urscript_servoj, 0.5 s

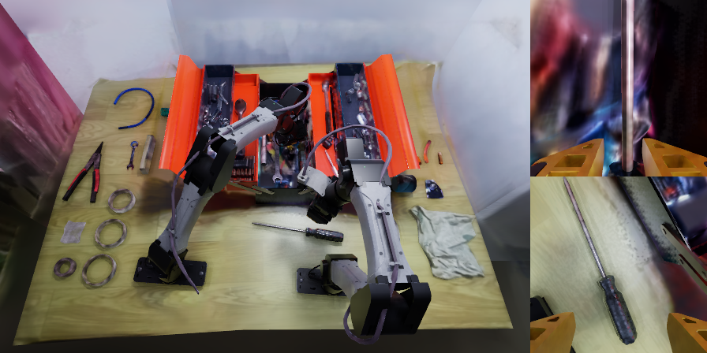R joints 5 59 57 -77 -16 -56, 170 -170 172, 15 30 -94, 89 -46 0, 57. L joints -35 137 118 -42 9 -47, 455 -125 76, 30 -40 -87, 9 -89 44, 23. Camera -182 -37 913, 50 2 -87, 6 -100 2
servoj([0.0800, 1.0340, 0.9912, -1.3479, -0.2817, -0.9860]) # right
rq_move(100) # right
servoj([-0.6160, 2.3840, 2.0519, -0.7408, 0.1614, -0.8198]) # left
rq_move(192) # left

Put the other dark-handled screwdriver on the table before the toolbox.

servoj([-0.5877, 1.1684, 1.3787, -1.5501, -0.4234, -1.0492]) # right
rq_move(98) # right
servoj([-0.6113, 2.3813, 2.0625, -0.7276, 0.1569, -0.8117]) # left
